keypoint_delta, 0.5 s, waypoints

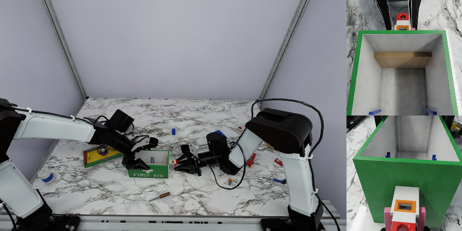R 23 605 397, -96 26 -8, -8 1 100, 27. L -93 568 399, 70 71 -2, -3 0 -100, 74. Camera 643, 1 65 76, 100 -1 0

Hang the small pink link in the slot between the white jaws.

R496500494497500539503500485 L499500500502501543499501460
